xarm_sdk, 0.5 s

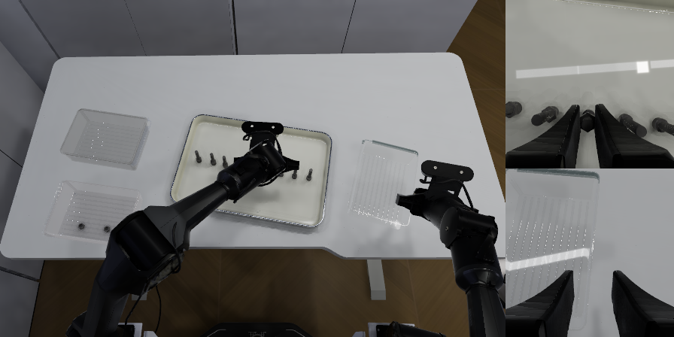R 279 -356 121, 56 -12 -82, -21 -98 0, 29. L 394 -27 51, 43 -2 -90, -6 -100 0, 12. Camera -14 -14 869, 44 2 -90, 1 -100 -2
right.set_servo_cartesian([279.2, -355.5, 121.0, -180.0, -34.7, -11.9])
right.set_gripper_position(248)
left.set_servo_cartesian([394.2, -27.1, 50.9, -179.8, -25.2, -3.6])
left.set_gripper_position(101)

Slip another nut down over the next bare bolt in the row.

right.set_servo_cartesian([279.2, -355.6, 121.2, -180.0, -34.8, -11.9])
right.set_gripper_position(253)
left.set_servo_cartesian([395.3, -28.3, 35.0, -178.9, -23.8, -3.9])
left.set_gripper_position(0)
